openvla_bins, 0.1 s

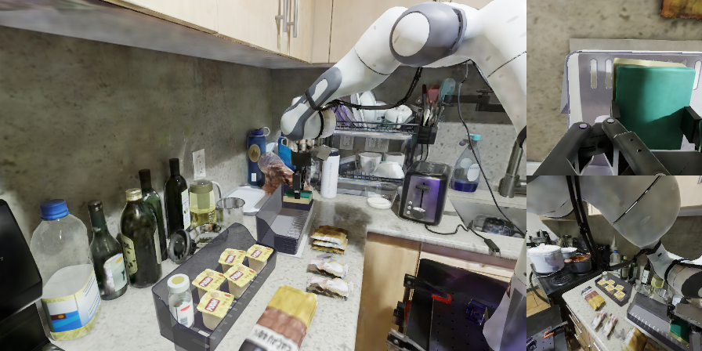R 133 67 1027, 0 95 30, -31 28 -91, 56. Camera 487, 1 -95 -31

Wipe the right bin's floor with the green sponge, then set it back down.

126 139 135 131 128 130 46
